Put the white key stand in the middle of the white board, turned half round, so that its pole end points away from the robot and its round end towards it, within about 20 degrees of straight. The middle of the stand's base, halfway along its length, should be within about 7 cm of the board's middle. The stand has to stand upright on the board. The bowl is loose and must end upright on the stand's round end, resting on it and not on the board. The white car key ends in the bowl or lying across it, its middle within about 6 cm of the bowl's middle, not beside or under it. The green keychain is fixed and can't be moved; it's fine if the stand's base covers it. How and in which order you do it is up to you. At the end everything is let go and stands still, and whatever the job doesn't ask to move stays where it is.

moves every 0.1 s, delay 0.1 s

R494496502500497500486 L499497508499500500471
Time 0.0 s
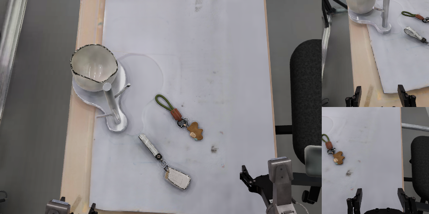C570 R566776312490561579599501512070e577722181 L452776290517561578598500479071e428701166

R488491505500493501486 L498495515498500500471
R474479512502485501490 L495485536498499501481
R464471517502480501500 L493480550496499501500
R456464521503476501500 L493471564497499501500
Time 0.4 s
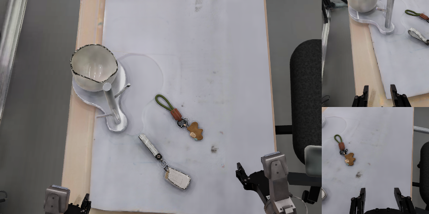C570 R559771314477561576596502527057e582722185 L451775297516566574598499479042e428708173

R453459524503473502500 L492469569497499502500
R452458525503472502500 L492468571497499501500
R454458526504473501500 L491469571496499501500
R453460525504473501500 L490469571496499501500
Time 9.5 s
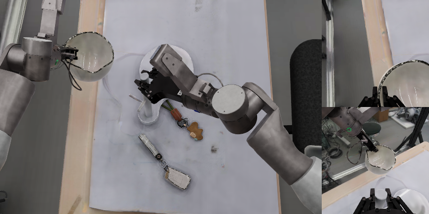C570 R493731355431551551559499581020e595709266 L442760388508585552599500484009e412696278

R518496502500522502490
R517495500500521502490
R518495501500521502490
R518496502500521502490 Le496493501
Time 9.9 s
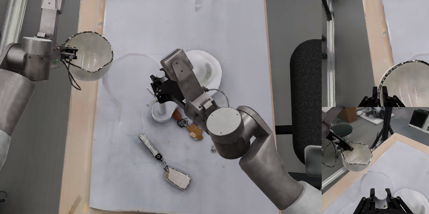C570 R503731357452551571582498557020e589720256 L442760388508585552599500485009e412696278

R517497502500521502490 Le495492501
R518496503500522502490 L496499500
R518496503500522502490 L497499500
R518497503500522502490
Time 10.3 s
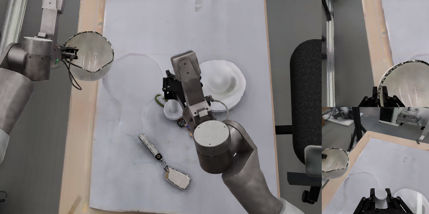C570 R513731359477551583596498528020e577727250 L442760388508585552599500484009e411694279

R518499503500522502490
R517501503500519502490e478502498
R514503502500516501490e485500502 Le496494501
R510505503501512500490 Le496493501
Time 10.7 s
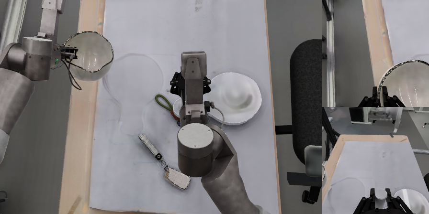C570 R521732360502551586600500497020e565730246 L442760388508585552599500484009e411694279

R505506503501508500490 L497499500
R501509500500503500490 L498500500
R500509500
R499505500
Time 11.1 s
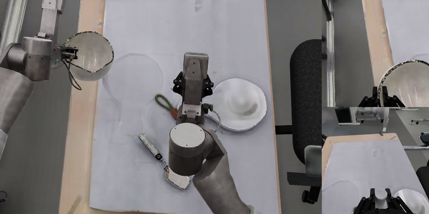C570 R524735361511550586599500487020e563730246 L442760388508585552599500484009e410692279

R500503500
hold
Re504498504
Re504498504
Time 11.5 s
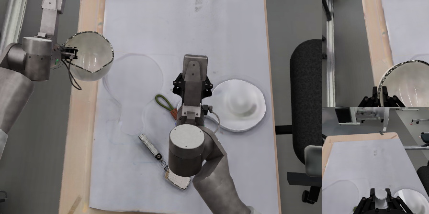C570 R524736361511550586599500487020e563730246 L442760388508585552599500484009e410692279

hold
hold
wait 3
R499499500500500500537
R500499500500500500537
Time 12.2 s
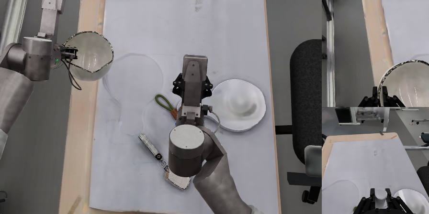C570 R524736361511550586599500488023e564730246 L442760388508585552599500484009e410692279

R499499500500500500530
R499501499500500500511
R499502499
R499502499
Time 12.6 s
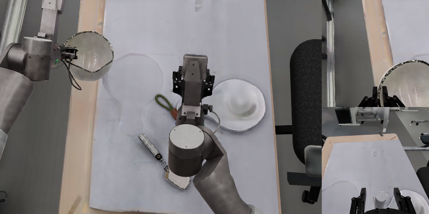C570 R524735361511549586599500487056e564730247 L442760388508585552599500484009e410692279

R499502499
R499503499
R499503499499498500500
R499503499499496500500
R500502500499489500500
R500502500499482500500
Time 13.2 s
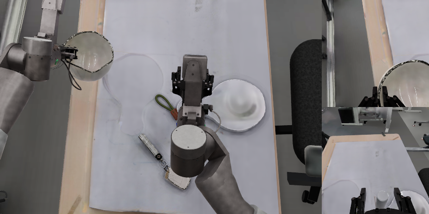C570 R523736361506550587600500493056e568729247 L442760388508585552599500484009e410692279

R504501500500477500500
R504501500501474499500
R506501500501473498500
R505501500500473499500
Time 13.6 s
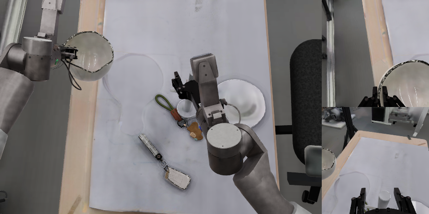C570 R521736360474550583596501529056e588725248 L442760388508585552599500484009e410692279

R506500501500473499500
R507501502501473498500
R507502503501473498500
R507502503500473498500
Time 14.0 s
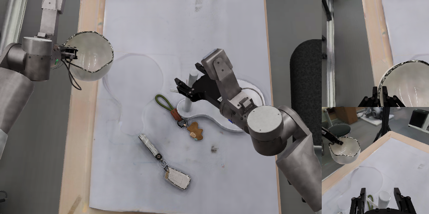C570 R519736359442549565575501566056e606712253 L442760388508585552599500484009e410692279

R507501503500474498500
R506501504500474499500
R504501504500473499500
R503500504500473499500
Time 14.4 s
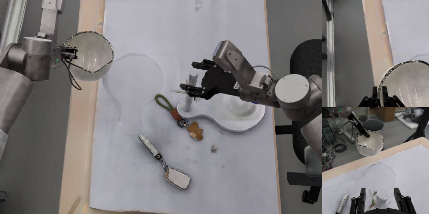C570 R520736358421550536542501591056e609701262 L442760388508585552599500484009e410692279

R501499504500476500500
R501500505500478500500
R500500504500484500500
R499499505500491500500
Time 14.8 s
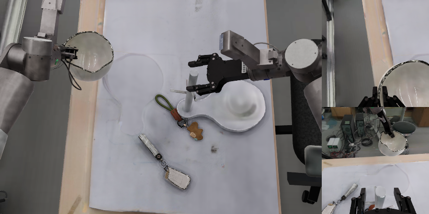C570 R521736357413550507508500600056e600695274 L442760388508585552599500484009e410692279

R499500502500496500500
hold
hold
hold
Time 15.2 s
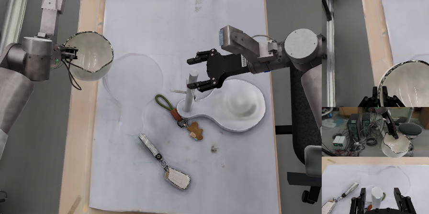C570 R520736358413550502502500600056e595693279 L442760388508585552599500484009e410692279

hold
R499501499500500500460
R500501499500500500460
R500501500500500500460
R501501500499500500475
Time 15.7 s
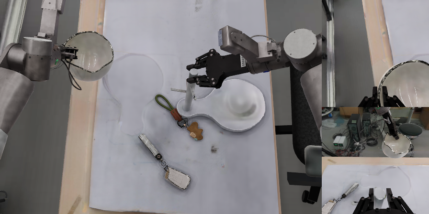C570 R520736358413550502502500600022e595693279 L442760388508585552599500484009e410692279

R501501500499500500481
R501501500500500500481
R501501500500500500481
hold
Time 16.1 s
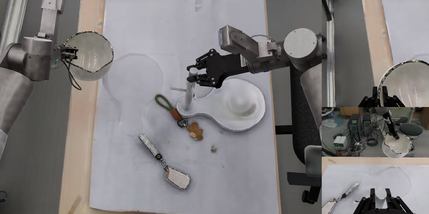C570 R520736358413550501501500600020e595692279 L442760388508585552599500484009e410692279

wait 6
R501498500
R501494500
R501485500
R500477501
R498471503501501501490
R497468505502503501490e513484500
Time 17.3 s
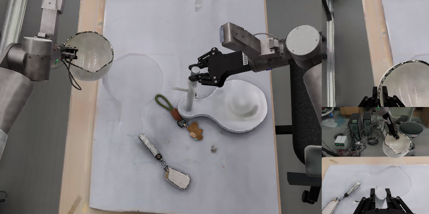C570 R521732358414551501502502600020e597691278 L442760388508585552599500484009e410692279

R498475509502507501490e516487497
R500483512502510500490
R499490516501516500490
R497492520501520501490
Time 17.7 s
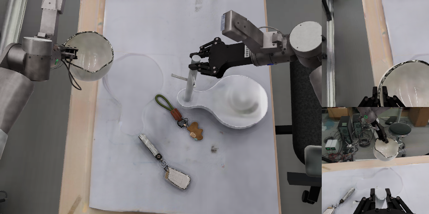C570 R521726363415551514516501599020e602689277 L442760388508585552599500484009e410692279

R496494520501521501490
R496494520501521501490
R496493520501521502490
R496493521501522502490
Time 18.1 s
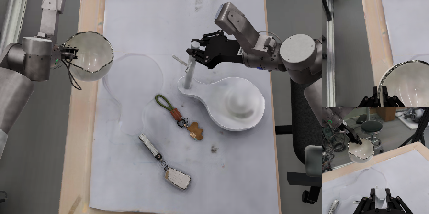C570 R521726373425551541547500588020e605693272 L442760388508585552599500484009e410692279

R495493521501522502490
R492492519501521502490
R492492520501521502490
R492492521501521502490
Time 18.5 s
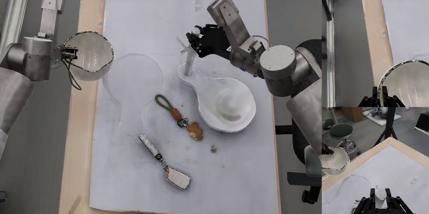C570 R523726383443552564575499567020e600699271 L442760388508585552599500484009e410692279

R491492521501521502490
R491492521501522502490e457521505
R492493522501522502490e451518506
R492493522501522503490
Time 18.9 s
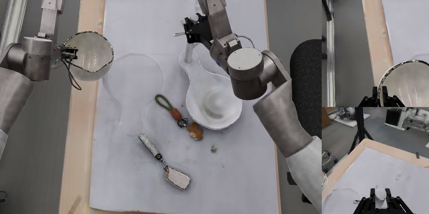C570 R523726392468551580592498538020e586706273 L442760388508585552599500484009e410692279

R493494522501522502490
R493493522501522502490
R492494521501520502490
R492494521501519502490
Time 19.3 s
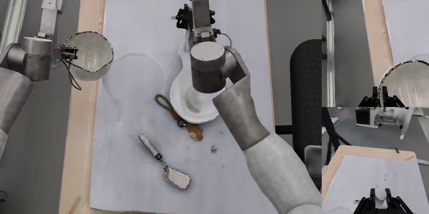C570 R523726401496551586600498506020e567708277 L442760388508585552599500484009e410692279

R494501516501514501490
R494505512501510501490e479480510
R498511507501505501490e492487507
R498510505
